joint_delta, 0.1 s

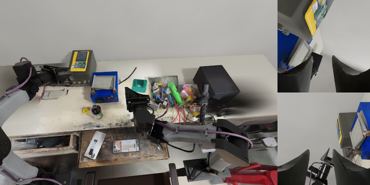R joints 64 103 62 39 60 92, 333 -13 256, 100 7 -1, -2 2 -100, 41. L joints 4 106 77 0 32 -85, 517 311 209, 78 -49 -40, 43 -4 90, 35. Camera -19 -11 814, 52 -8 -85, -9 -100 3

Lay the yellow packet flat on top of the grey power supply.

R500500500500500500501 L500460464492494500501
